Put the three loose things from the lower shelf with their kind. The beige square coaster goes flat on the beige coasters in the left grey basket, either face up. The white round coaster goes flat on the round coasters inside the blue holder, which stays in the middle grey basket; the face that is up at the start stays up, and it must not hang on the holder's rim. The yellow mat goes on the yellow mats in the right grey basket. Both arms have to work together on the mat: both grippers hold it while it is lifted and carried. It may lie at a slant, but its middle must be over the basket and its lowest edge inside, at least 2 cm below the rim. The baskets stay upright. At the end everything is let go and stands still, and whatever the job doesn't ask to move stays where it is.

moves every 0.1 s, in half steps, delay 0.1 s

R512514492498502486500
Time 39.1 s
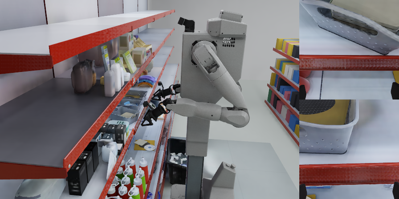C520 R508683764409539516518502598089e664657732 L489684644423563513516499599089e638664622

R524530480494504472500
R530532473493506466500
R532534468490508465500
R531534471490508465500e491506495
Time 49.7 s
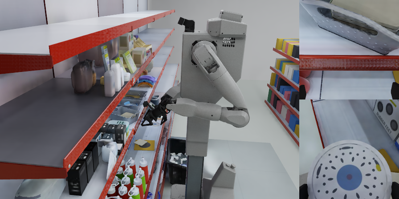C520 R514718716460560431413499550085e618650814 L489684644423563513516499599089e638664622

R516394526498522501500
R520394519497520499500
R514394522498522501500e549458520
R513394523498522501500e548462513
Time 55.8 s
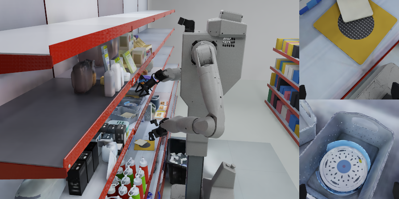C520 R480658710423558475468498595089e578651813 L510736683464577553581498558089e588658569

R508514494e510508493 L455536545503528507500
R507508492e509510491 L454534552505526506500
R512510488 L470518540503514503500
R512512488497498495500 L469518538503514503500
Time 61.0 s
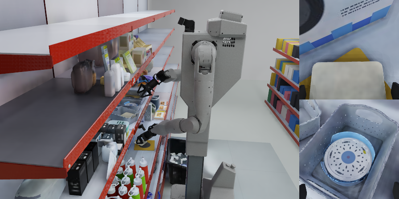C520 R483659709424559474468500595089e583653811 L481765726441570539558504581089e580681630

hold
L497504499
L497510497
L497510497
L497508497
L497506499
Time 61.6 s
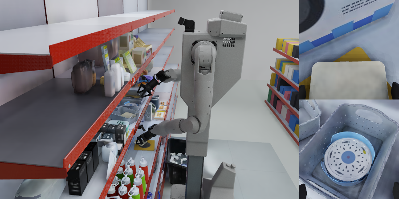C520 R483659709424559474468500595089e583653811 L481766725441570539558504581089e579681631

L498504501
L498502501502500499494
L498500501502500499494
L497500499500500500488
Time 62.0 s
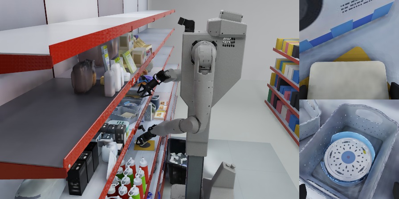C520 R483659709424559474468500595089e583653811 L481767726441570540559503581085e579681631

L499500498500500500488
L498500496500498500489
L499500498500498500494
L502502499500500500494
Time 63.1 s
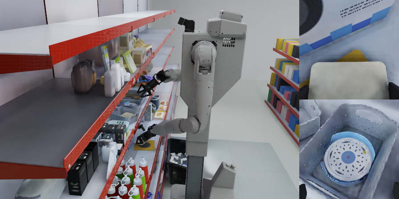C520 R483659709424559474468500595089e583653811 L481764727441570541559503581081e580680630

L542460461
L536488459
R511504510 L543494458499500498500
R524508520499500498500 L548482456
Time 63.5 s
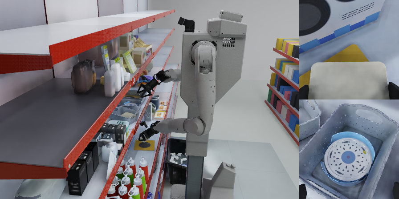C520 R483660709424559474468500595089e583653812 L486757722441570541559503581081e586680623

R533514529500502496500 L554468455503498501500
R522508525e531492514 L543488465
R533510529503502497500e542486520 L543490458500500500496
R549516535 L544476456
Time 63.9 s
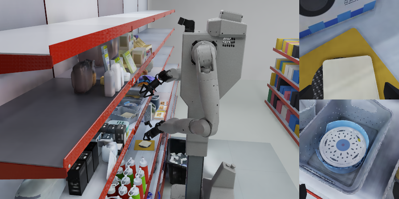C520 R488661713424561475469500595089e588651815 L495752716440569542558501581073e594678615

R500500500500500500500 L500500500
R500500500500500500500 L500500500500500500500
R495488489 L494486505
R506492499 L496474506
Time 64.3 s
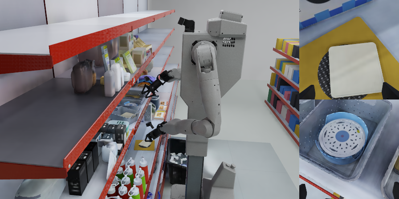C520 R491662714425561474468501595089e592650817 L497751713440568541558502581070e596677611

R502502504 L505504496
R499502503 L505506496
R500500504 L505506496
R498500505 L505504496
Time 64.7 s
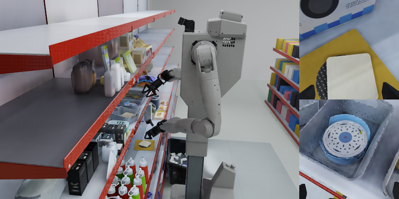C520 R492661714425560474468501595089e592649817 L496748714439567543558501581070e597677611

L502504495
L501502497
L501500497
L499500498
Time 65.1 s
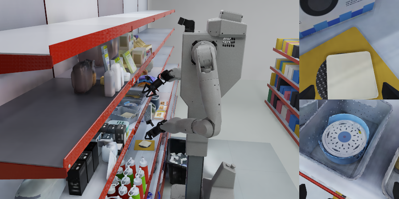C520 R492661714425561474468501595089e592649817 L497749714439567542558501581070e596677611

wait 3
L502500499491504491505
L504502500485510481505
L498494505481512478509
L488486508482512480507
L492488512481512478509
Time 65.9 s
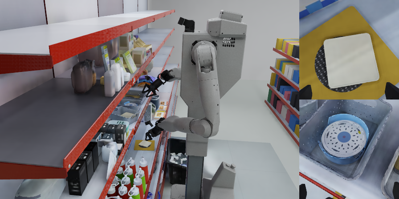C520 R492661714425561474468501595089e592649817 L499751712453581536563502577078e593678612

L499494512480512476506
L497496517484512479508
L493498519487510482506
L485510516499496503500
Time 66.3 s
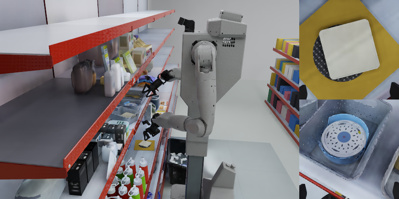C520 R492661714425561474468501595089e592649817 L500752713470591527569501572088e585679614

L476518509508488518500e471496480
L474534496512480525500e498496486
L493540508516484521500
L480536505515482524500
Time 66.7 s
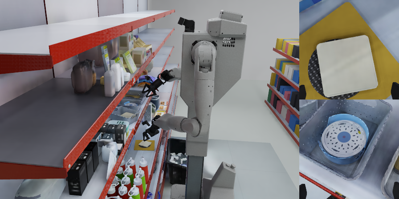C520 R492661714425561474468501595089e592649817 L497754716460586531564502577089e579678612

L489530514516482521500
L498518514510490513500
L500516513507492510500
L492514510508492512500
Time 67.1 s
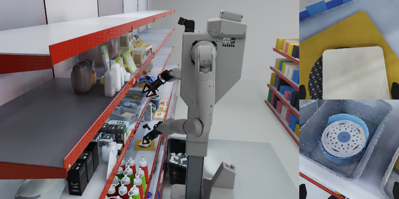C520 R492661714425561474468501595089e592649817 L493761716443576532553504584089e583679615

L494514511507492510500
L499510512505494506500
L498510510
L495510509
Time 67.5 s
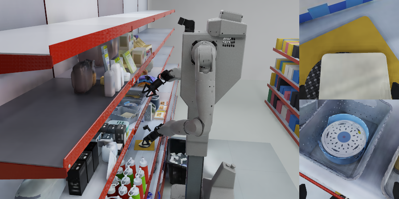C520 R492661714425561474468501595089e592649817 L492763717438571532549504587089e584679618

L491510509
L491508509
L491502509
L495500504
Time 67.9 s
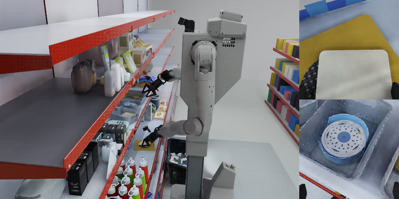C520 R492661714425561474468501595089e592649817 L491765718437571532548503587089e584680620

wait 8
L497496503
L495492504
L492494510
L490494516
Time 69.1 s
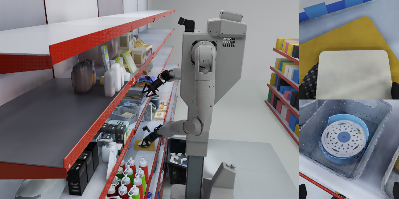C520 R492661714425561474468501595089e592649817 L491765718437571532549504587089e583680620

L488494517
L491500513
L493504510
L495506504
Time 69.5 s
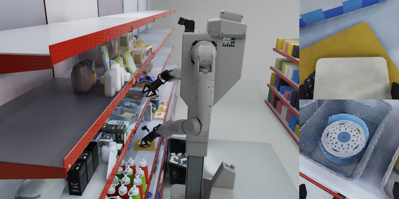C520 R492661714425561474468501595089e592649817 L489766720437571532549504587089e582680623

L498506505
L498504505
L500504504
L501504502502500499492
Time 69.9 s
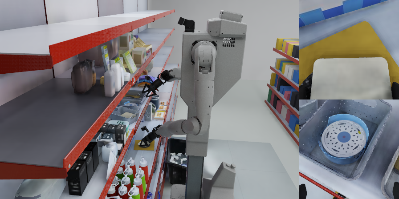C520 R492661714425561474468501595089e592649817 L488767720437570532548504588089e581680624

L503504501502500499492
L504502498500500500485
L504502498500500500488
L504502498499500498489
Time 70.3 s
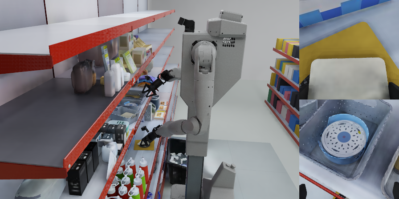C520 R492661714425561474468501595089e592649817 L488767721437570533549503587082e581680624

L502502499499500498492
L502502499500500500492
hold
hold
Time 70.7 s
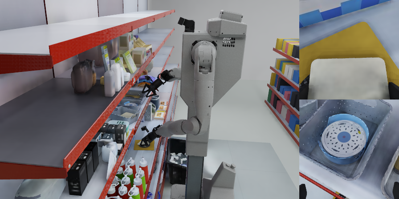C520 R492661714425561474468501595089e592649817 L488767721437570533549503587081e581680624

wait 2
L504482498
L505462497
L519448485
L532450463
L528472461
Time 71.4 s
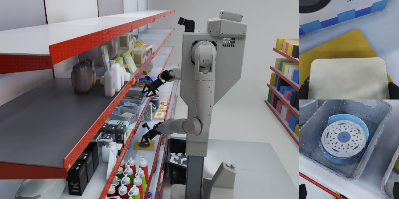C520 R492661714425561474468501595089e593649817 L490759721437570534549502587081e584680620

R511504510e523498503 L531478457503500501490
R523508522501500497500e537488514 L532466455
R537518532504502494500 L538454449
R531514519 L529474458501500502490
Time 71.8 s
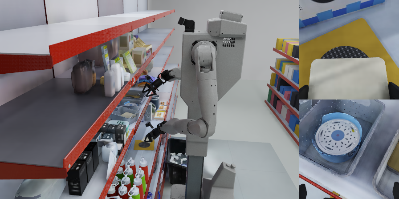C520 R493662718425561475469500595089e596647819 L497754713437569535549501587081e590677610

R535512528501500497500 L527472457
R545512541500502496500 L524460452503500503490
R558520555506502493500e564438543 L525448449504500505490
R542518538504500494500e550462523 L519470456e533480456
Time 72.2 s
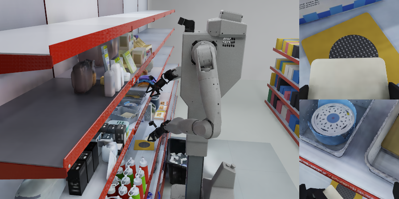C520 R500664724426563476470500595089e603640825 L503747705437569536550501587081e596674600

R545520532502500495500 L514470454502500504490e529478458
R555522539501502493500 L510456449505500506490
R559524552505502491500 L512442448506502508490
R538518540504500494500 L507466453
